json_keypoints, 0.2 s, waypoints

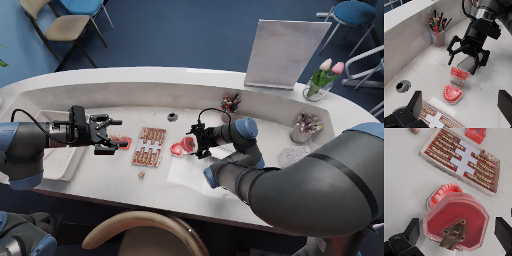R 445 -109 80, 3 74 -67, 87 32 38, 87. L 361 88 296, 42 -70 -57, -85 -52 0, 88. Camera 89 -236 869, 48 14 -86, 15 -99 -7
{"right": {"points": [441.5, -198.1, 160.8, 398.0, -126.2, 59.8, 491.0, -92.2, 100.8]}, "left": {"points": [310.0, 171.9, 364.9, 315.1, 59.7, 296.5, 407.0, 115.7, 296.0]}}

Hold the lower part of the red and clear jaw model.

{"right": {"points": [440.9, -221.2, 186.3, 397.3, -149.3, 85.2, 490.7, -115.2, 126.4]}, "left": {"points": [310.0, 171.7, 365.0, 315.0, 59.5, 296.6, 406.9, 115.4, 296.1]}}
